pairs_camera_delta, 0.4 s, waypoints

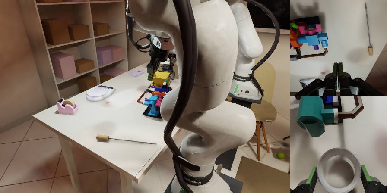R 143 -99 1427, -25 94 -25, -93 -15 35, 78. L 27 -94 924, -21 85 48, -40 37 -84, 0. Camera 642, -1 -88 -48

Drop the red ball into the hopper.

R: position x=+30 y=+23 z=-33 rotation rx=+1.7 ry=-0.4 rz=+1.2 grip=-40 | L: position x=+0 y=+0 z=+0 rotation rx=+0.2 ry=+0.0 rz=+0.4 grip=+1
